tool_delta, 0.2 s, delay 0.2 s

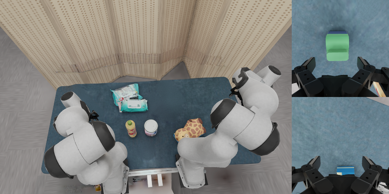R 567 988 521, -17 99 -2, 40 5 -91, 85. L -388 1086 406, 12 99 -12, 75 -1 66, 85. Camera 1222, -1 87 50, 100 2 0

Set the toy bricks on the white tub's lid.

L503501503501500500501
